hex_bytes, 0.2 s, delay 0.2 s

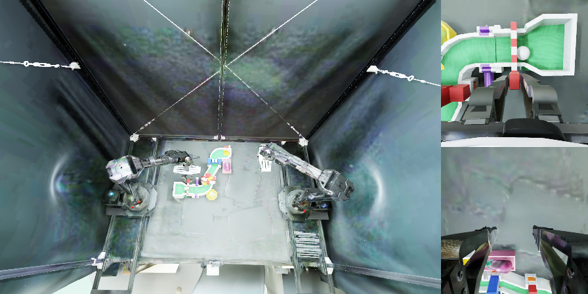R 249 1051 412, -1 100 1, -1 1 -100, 39. L -166 1151 349, -1 95 -30, -100 0 1, 14. Camera 1226, 2 90 45, 100 -2 0

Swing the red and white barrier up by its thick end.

8008008008008008006228887F072D8197E681BDB5
